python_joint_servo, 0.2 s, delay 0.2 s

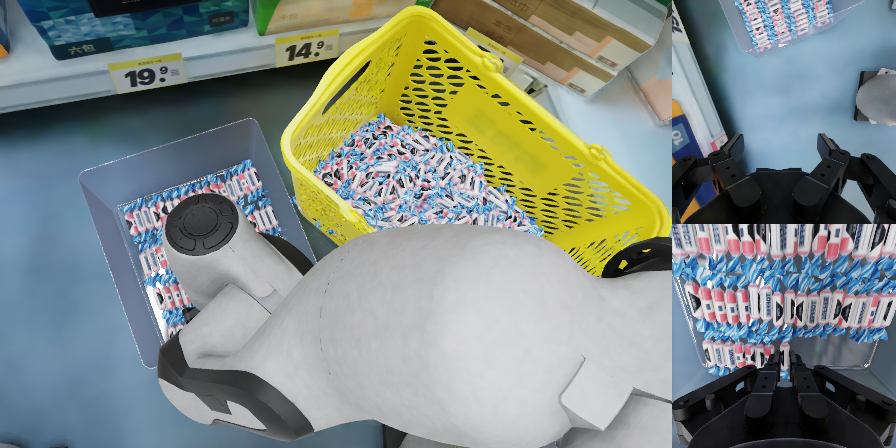R joints 36 14 14 -150 5 154 -20, 231 -2 28, -18 -7 -98, 36 -93 0, 10. L joints 1 -41 0 -154 1 112 45, 325 317 316, 0 2 -100, -100 0 0, 85. Camera 168 -22 830, 24 -17 -96, -4 -99 16
right.servo_j([0.628, 0.244, 0.248, -2.621, 0.082, 2.688, -0.352])
right.gripper.move(0.010)
left.servo_j([0.020, -0.724, -0.008, -2.689, 0.012, 1.962, 0.790])
left.gripper.move(0.085)

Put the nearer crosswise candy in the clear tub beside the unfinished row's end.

right.servo_j([0.628, 0.244, 0.248, -2.621, 0.082, 2.688, -0.351])
right.gripper.move(0.023)
